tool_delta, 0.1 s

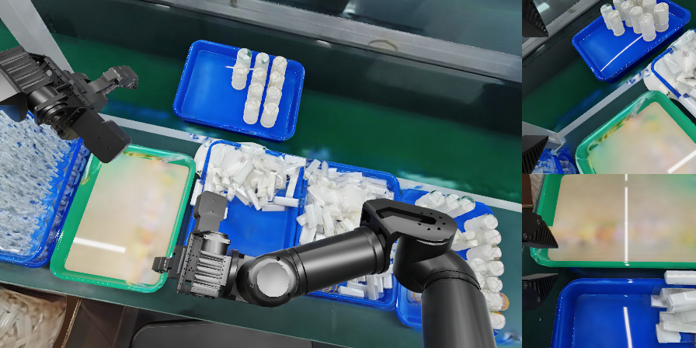R -103 829 86, -38 92 6, 91 39 -16, 32. L -215 663 376, 14 85 50, -71 44 -55, 108. Camera 907, 10 93 34, 99 -10 0

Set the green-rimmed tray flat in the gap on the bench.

R501501474500500500541 L500500500500500500500
